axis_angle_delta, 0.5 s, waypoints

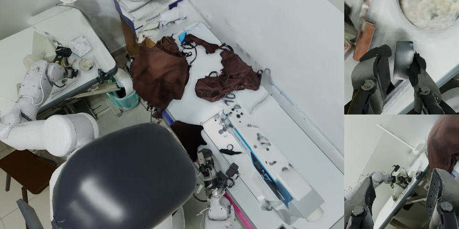R 343 12 172, 30 91 30, 55 9 -83, 61. L 76 749 30, 35 34 -87, 70 -71 1, 18. Camera 128 -78 1167, 20 28 -94, 82 -58 0

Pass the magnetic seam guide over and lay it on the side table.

right position: 0.0 0.0 0.0; gripper: 6.0
left position: -0.2 0.3 -0.9; rotation: 0.25 0.97 -0.01 0.4; gripper: 0.0
